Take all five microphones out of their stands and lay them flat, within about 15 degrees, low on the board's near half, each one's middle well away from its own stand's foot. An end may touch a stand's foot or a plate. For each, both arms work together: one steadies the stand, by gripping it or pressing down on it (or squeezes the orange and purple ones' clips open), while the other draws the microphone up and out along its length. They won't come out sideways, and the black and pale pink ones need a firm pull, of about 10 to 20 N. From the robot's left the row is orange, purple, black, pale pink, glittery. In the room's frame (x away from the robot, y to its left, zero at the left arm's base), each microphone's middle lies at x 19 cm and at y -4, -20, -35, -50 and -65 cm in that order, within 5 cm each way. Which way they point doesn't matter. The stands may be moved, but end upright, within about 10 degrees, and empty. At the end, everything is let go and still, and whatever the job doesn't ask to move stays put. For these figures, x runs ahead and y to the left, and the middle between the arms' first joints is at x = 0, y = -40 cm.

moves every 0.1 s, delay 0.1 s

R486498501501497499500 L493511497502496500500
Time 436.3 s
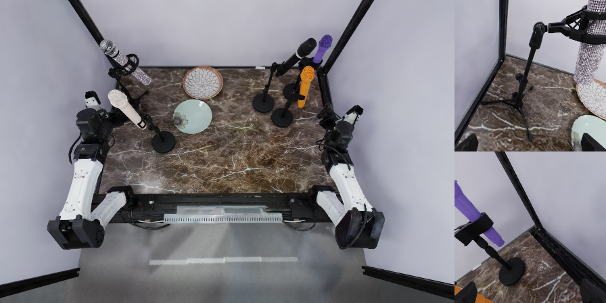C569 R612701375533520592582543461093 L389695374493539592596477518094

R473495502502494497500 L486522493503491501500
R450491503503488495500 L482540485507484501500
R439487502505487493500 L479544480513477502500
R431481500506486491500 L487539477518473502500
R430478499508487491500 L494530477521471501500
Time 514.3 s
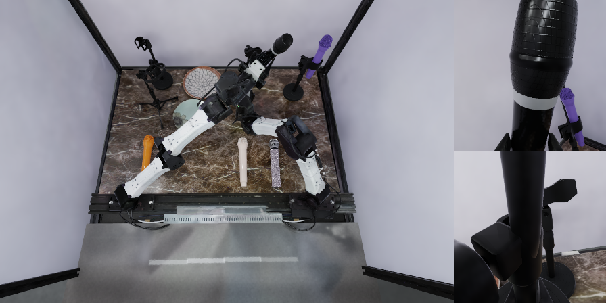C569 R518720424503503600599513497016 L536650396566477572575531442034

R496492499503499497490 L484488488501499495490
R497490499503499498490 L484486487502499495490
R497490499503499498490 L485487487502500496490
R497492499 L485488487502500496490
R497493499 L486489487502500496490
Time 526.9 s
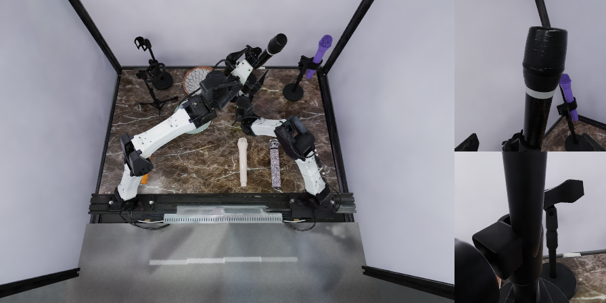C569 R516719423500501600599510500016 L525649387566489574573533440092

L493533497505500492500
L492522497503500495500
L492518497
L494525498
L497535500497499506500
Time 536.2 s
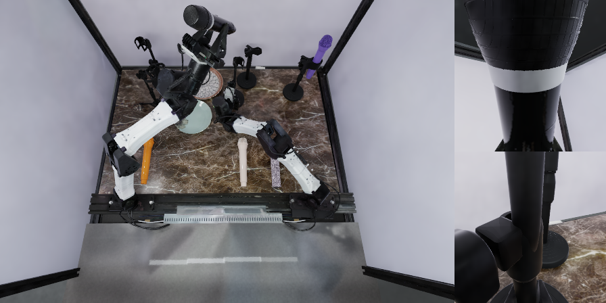C569 R510741428532514594595499467016 L490593372542419542579510440033

R514600484472493476490 L540561552487497514490
R514600484472493476490 L547571558484496517490
R514600484472493476490 L545570557483496517490
R514600484472492476490 L541567555484496516490
R514600484472492476490 L539565554484496515490
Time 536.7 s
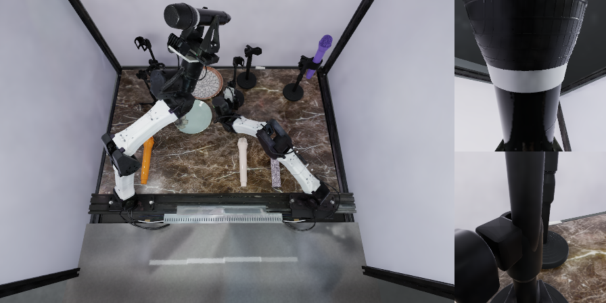C569 R510741428533514593594499467016 L491592372541418540579511440033

R514600484472492476490 L539565554484496515490
R514600484472492476490 L538563551484496515490
R514600484472492476490 L533554543485497513490
R514600484472492476490 L524540529489498510490
R514600484472492476490 L512522515493499506490
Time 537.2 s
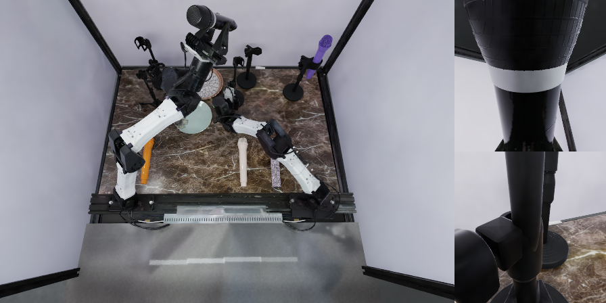C569 R510741428533514593594499467016 L500607384550429550579513440033

R514600484472492476490 L502506505497500502490
R514600484472492476490 L496496499
R514600484472492476490 L494493496
R514600484472492476490 L494492495
R514600484472492476490 L495492495
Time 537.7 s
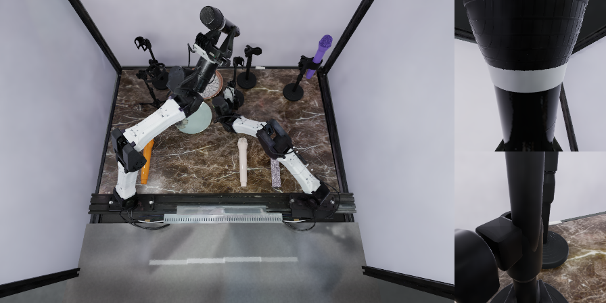C569 R510741428533514593594499467016 L502611387552433553579514440033

R514600484472492476490 L495492495
R514600484472492476490 L495492495
R514600484472492476490 L495492495
R514600484472492476490 L495492495
R514600484472492476490 L496493495
R514600484472492476490 L496494496
R514600484472492476490 L497494496
R514600484472492476490 L497495497
R514600484472492476490 L498496497
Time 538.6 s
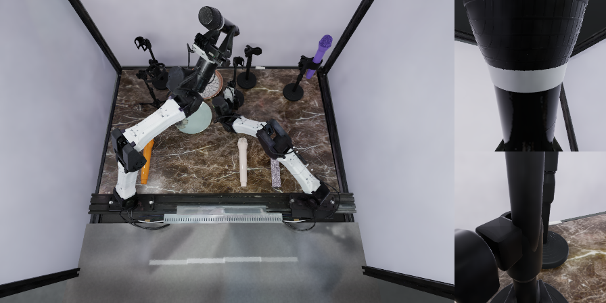C569 R510741428533514593594499467016 L502610386551432552579514440033

R514600484472492476490 L498496498
R514600484472492476490 L499498499
R514600484472492476490
R514600484472492476490
R514600484472492476490
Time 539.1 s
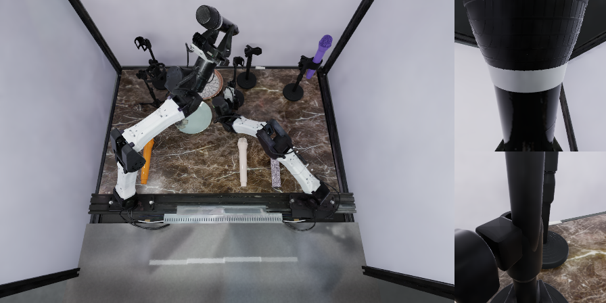C569 R510741428533514593594499467016 L501609386551431552579513440033

R511574487479494482490 L501509499494499502490
R507548491486496488490 L502517498489499503490
R503523494493498493490 L502533495481498506490
R499499498500499499490 L503542492474498508490
L504554489469497510490
R502502500 L504562489466497511490
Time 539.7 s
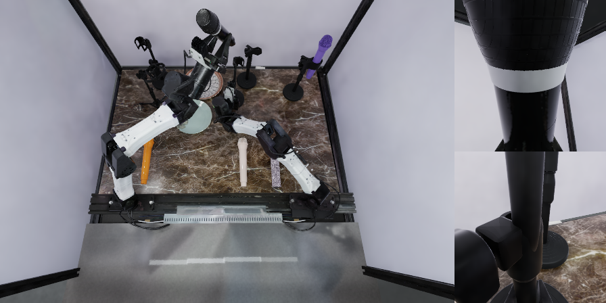C569 R510741428533514593594499467016 L499618383553445565580506440033

R503502500 L502572491464495512490
R503502500 L502580492462495513490
R503502500 L501587490462495514490
R503502500 L499591488461494515490
R502502500 L497593484461494515490
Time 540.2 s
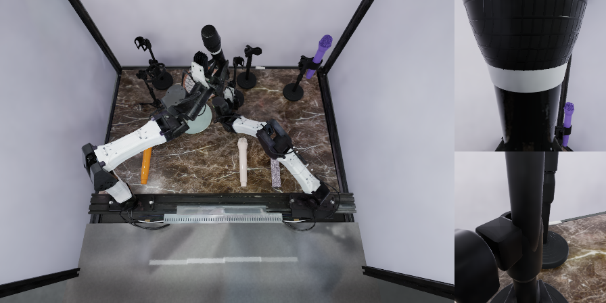C569 R510741428533514593594499467016 L497640376554482582582491444033

R502502499 L495594482462494515490
R501502499 L492596479462494515490
R501502499 L490599477462493516490
R500502499 L489599474462493516490
R500502499 L487599471462493517490
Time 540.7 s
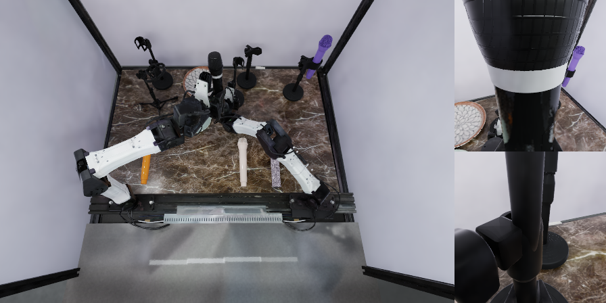C569 R510741428533513594594499467016 L495667368549526583587480455033

R500502499 L486598469463492517490
R500502499 L485599468463491518490
R500502499 L486600467463491518490
R500502499 L489603466462492519490
R500502500 L490602464462492519490
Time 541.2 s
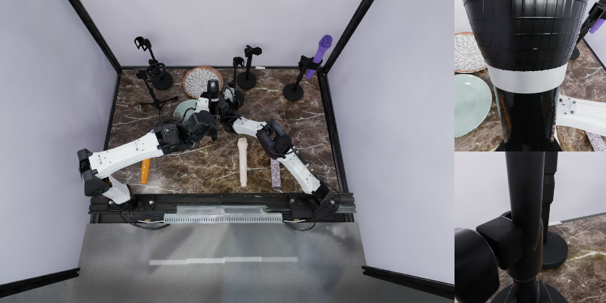C569 R511741427533513594594499467016 L489695358535563569594478472033

R500502500 L489597462463492519490
R500502500 L490592460463491518490
R499502500 L490588460464491518490
R499502500 L489587460464491518490
L489587460465492518490
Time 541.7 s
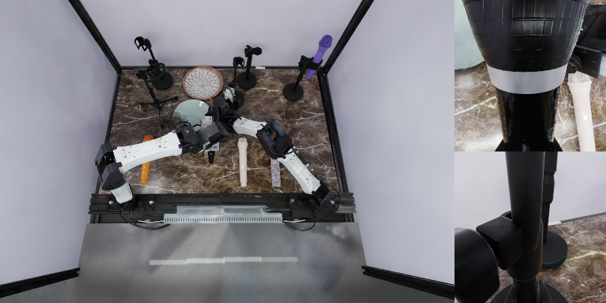C569 R511741427533513594595499467016 L485726346515591539599487490033

L490580465470493516490
L490575470475494514490
L490563478482496511490
L488556484487497509490
L489548489492498507490
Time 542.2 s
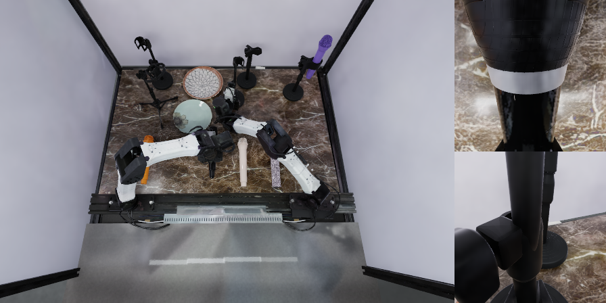C569 R511741427533513594595499467016 L484747337504599515600496498033

L491542493495499506490
L493533495496500506490
L493527495496500506490
L492522495496500506490
L490521495496500507490
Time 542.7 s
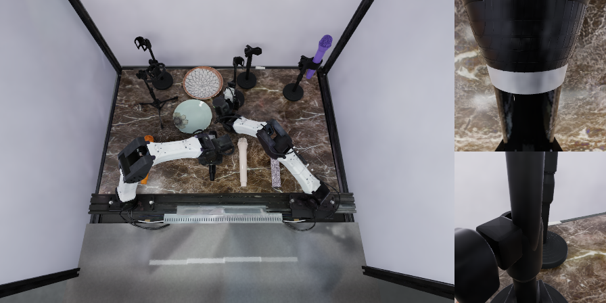C569 R511741427533513594595498467016 L484753337505599513600495500033

L489521494496500507490
L488521494496500508490
L488519494496500507490
L491512496497500505490
L494505497498500503490
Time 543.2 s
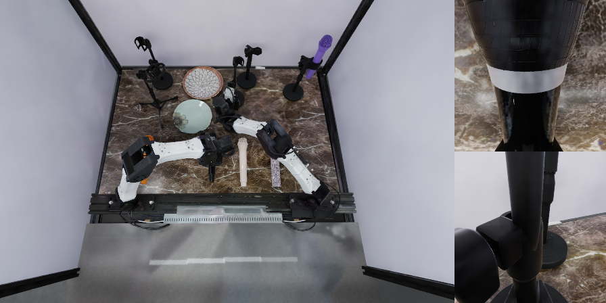C569 R511741427533513594595498467016 L483757336502599511600498500033

L495504498
L495504498
L495504498
R499492499502500502540 L500494501501501500540
R498484499504501504540 L504485504503501498540
R499483499505501505540 L504475502503501498540
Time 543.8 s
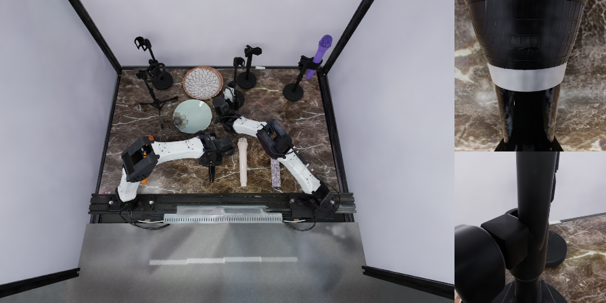C569 R511743427533516593595492468052 L482757336500599510600500500068

R499478501508502509540 L506465502504501496525
R499477501510502511538 L509443503505501495520
R499476501510502511524 L512423503506501493512
R499476502510502512500 L516404513514505488500
R499476502510502512500 L515394521522508484500
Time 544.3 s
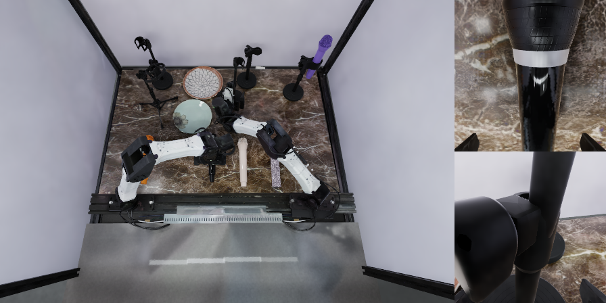C569 R511743427533516593594489469093 L483747336499599510600501500092

R496481493508502510500 L512398529529511481500
R493486484506501508500 L513405536534514480500
R493481469503499507500 L516412541538515480500
R491473458501497506500 L518417544540516479500
R502467460498493507500 L518420545541516480500
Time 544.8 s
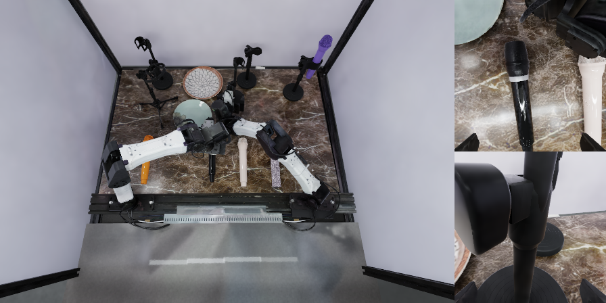C569 R510745420530519593595488472093 L485721345518591537598487484092

R514463470495491508500 L519417547543515479500
R539467486493487510500 L518412549544514477500
R556475498491484510500 L518407548545513476500
R571484510494483511500 L516402545546512476500
R573487519499483512500 L516397542547512476500
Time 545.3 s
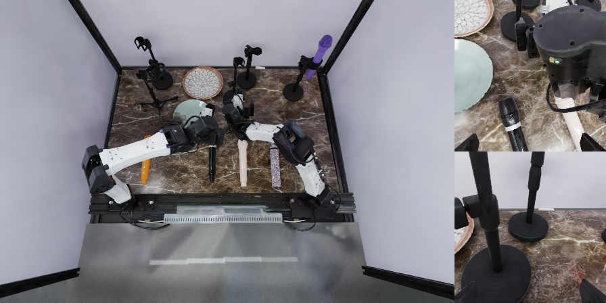C569 R526735410517533593598489486093 L488707359539568562591483461092

R566491521505480512500 L513406537545513479500
R559494520509478511500 L510414534544513482500
R555494518513476510500 L508427528540513485500
R555491519517476510500 L509435522537514487500
R554487520520476510500 L509444516531513490500
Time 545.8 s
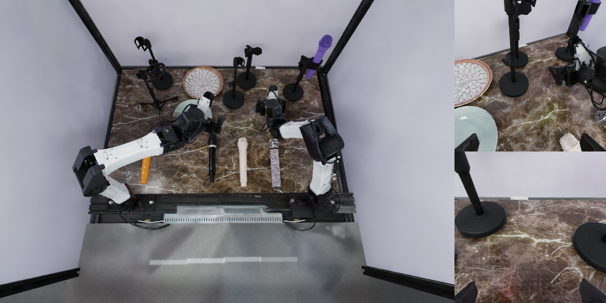C569 R559743415500539592600498501093 L489697372553540575583493445092

R554485520523476510500 L509451512527512491500
R551488522524475508500 L508454506521509491500
R549496521523473505500 L508459502516507492500
R536489525523472503500 L507462500512505492500
R524474532526472501500 L506464499511504492500
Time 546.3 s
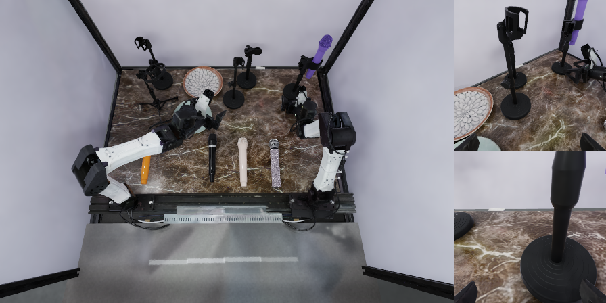C569 R588748423480525595598509518093 L490693375559529575578501438092

R504460539527475499500 L505465500510503491500
R492461538524478498500 L504466500509503491500
R482476529517483498500 L503468500508502492500
R483489523511488498500 L502473500507501493500
R488498513507493498500 L500477500505500494500
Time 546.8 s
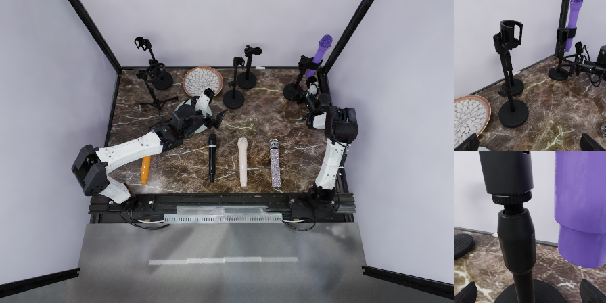C569 R590738437461505592592505539093 L492690375562523575576502435092

R491499507505495499500 L499481500504500495500
R492499503505496499500 L499486499502500497500
R492499503505497499500 L498489499
R493499503505497499500 L498492499
R493498503505497499500 L499494499
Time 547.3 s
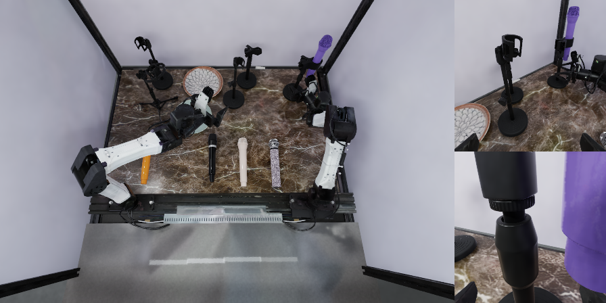C569 R590739438459505591591504541093 L492686375563518575576501435092

R494497502505498499500 L500497500
R496495501504499499500
R498493501504499499500
R500494501 L500503500
R501496501 L500505500
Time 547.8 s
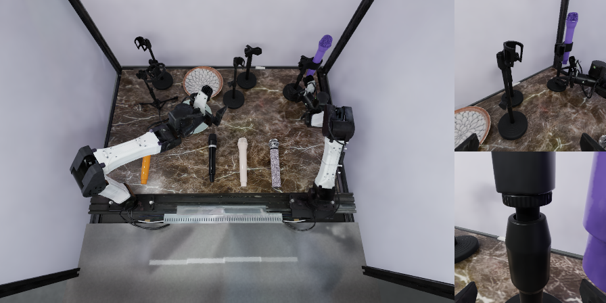C569 R588738439457501590590502543093 L492684375564517575576501435092

L500505500
R502503500 L500504500
R502503500 L500504500
R502503500 L500503500
R502503500
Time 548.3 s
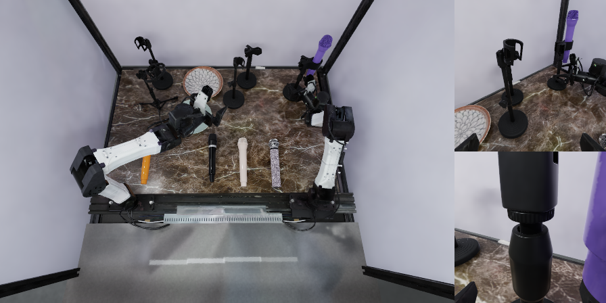C569 R588737439457500590590501543093 L492685375563518575576501435092

R502503500
R502503500
R501503500
R501503500
R500503500
R500502500
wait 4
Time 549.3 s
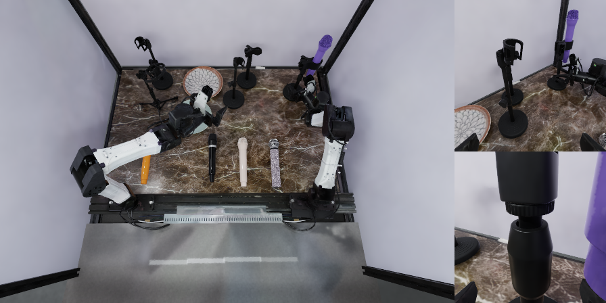C569 R588738439457501590590501543093 L492685375563518575576501435092

hold
R500499499500500500460
R500499499500500500460
R500500499500500500460
R500500500500500500460
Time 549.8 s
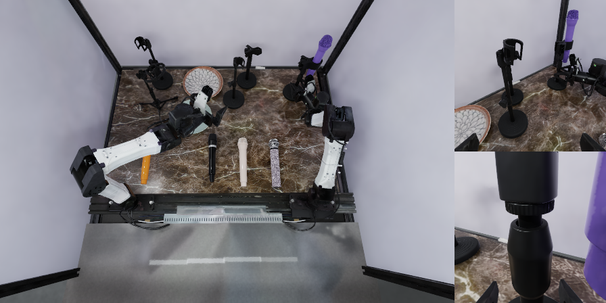C569 R588738439457501590590502543049 L492685375563518575576501435092

R500500500500500500460
R500500499500500500468
R500499499500500500484
R500500499500500501484
R500500499499500501484
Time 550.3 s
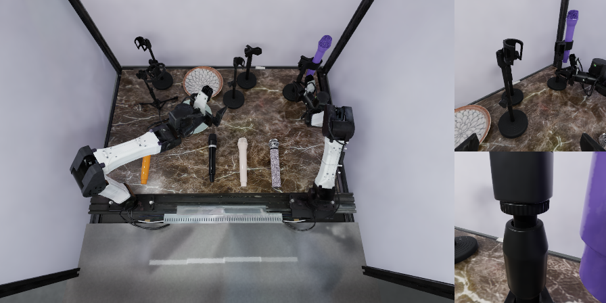C569 R588738439457501590590500543017 L492685375563518575576501435092

R500461500509500500490
R500422500519500499490
R492405495521497498490
R485388489523494498490
R467388477523486497490
R450391468525478497490
R432403458525470497490
R421419451523465497490
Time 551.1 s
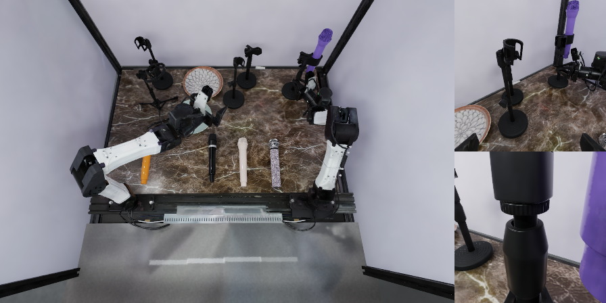C569 R580727434446502584584502554017 L492685375563518575576501435092

R417433446520463497490
R419438443520463498490
R422437443521463499490
R425436443522464500490
R427438444522464501490
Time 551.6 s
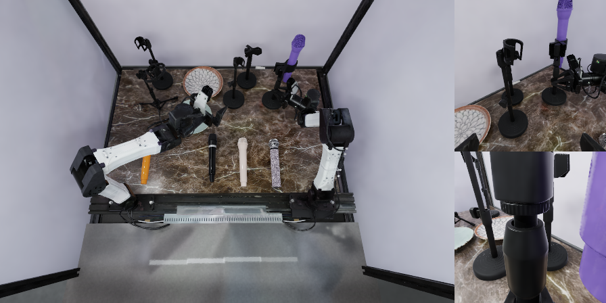C569 R550728416415504553553505585017 L492685375563518575576501435092

R428442443521465502490
R428448443521465502490
R428452446520465503490
R428457451520466504490
R429462459519467505490
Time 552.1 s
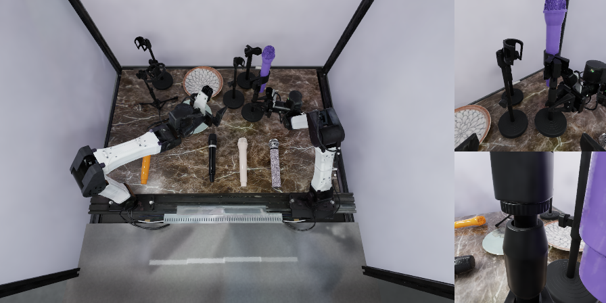C569 R522725396401502513513505599017 L492685375563518575576501435092

R437475470517472505490 L508504509
R446490477514477505490 L515506517
R464499486512484505490 L527509530
R478500493512490505490 L534504541500500500500
R490498499510495505490 L534491542502500497500
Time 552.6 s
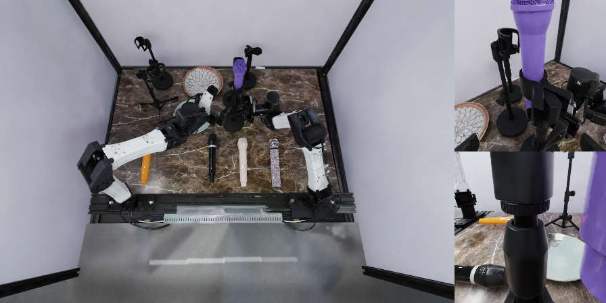C569 R502734384402501482483505598017 L499691384562522575577502436092

R495494501509498504490 L531482537503501496500
R497495503507499504490 L525483528502501497500
R498500503504499502490 L521487523
R498499504504500502490 L516494518
R498498504 L512500515
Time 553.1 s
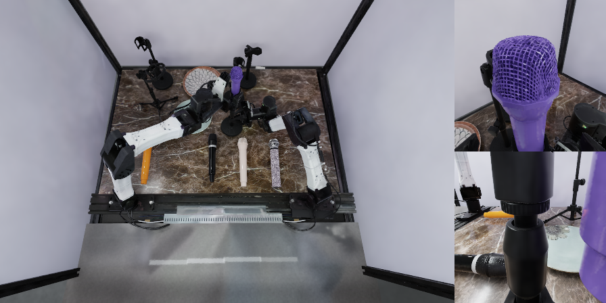C569 R502738384402500480480504598017 L508688393562517576577500436092

R499497504 L507501510
R498497505 L504498506
R498497505 L502496503
R499497505 L502493503
R499497504 L502493503
